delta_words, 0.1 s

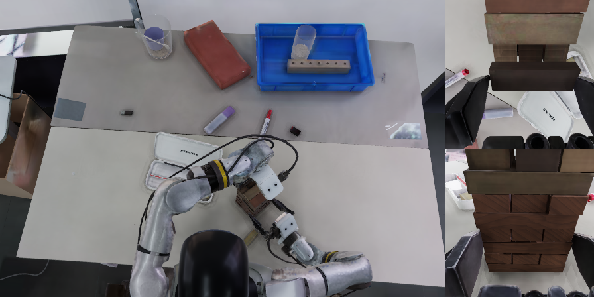R 103 1050 241, -63 15 76, 77 2 64, 70. L 60 926 295, -5 100 4, -78 -1 -63, 69. Camera 1086, 0 93 37, 100 0 0

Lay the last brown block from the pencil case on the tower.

R right 0 close 13 L right 1 down 2 near 1 tipright 1 close 13
